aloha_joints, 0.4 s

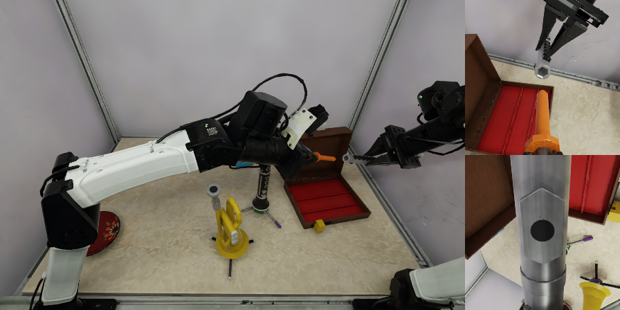R joints -8 77 88 -81 -30 74, 277 -357 272, 37 44 -82, -88 -11 -46, 20. L joints -69 119 125 -30 0 0, 214 -167 335, 32 -86 -40, -94 -35 0, 10. Camera -170 7 659, 77 0 -64, 0 -100 0
[-1.213, 2.074, 2.186, -0.526, 0.001, 0.006, 0.10, -0.147, 1.340, 1.544, -1.412, -0.515, 1.299, 0.21]

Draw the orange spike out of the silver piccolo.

[-1.213, 2.007, 2.129, -0.512, 0.000, 0.007, 0.03, -0.064, 1.297, 1.342, -1.377, -0.393, 1.181, 0.09]
